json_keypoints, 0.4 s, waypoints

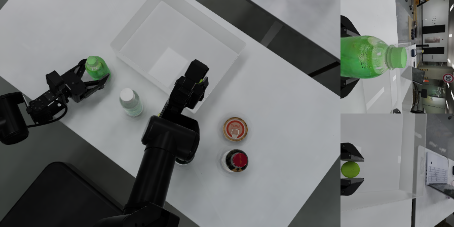R 688 -104 59, 74 6 -67, 7 -100 0, 29. L 527 159 59, 95 -18 -26, -19 -98 0, 61. Camera 409 -205 1027, 14 11 -98, 61 -80 0
{"right": {"points": [599.8, -111.2, 139.4, 686.6, -79.8, 58.8, 690.2, -129.0, 58.7]}, "left": {"points": [413.0, 180.0, 90.4, 519.3, 118.6, 59.1, 534.3, 198.4, 59.1]}}

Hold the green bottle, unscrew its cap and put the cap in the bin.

{"right": {"points": [599.6, -109.9, 139.1, 686.0, -71.1, 58.3, 690.5, -137.0, 58.4]}, "left": {"points": [412.9, 180.0, 90.4, 516.0, 101.4, 59.2, 537.5, 215.7, 59.1]}}
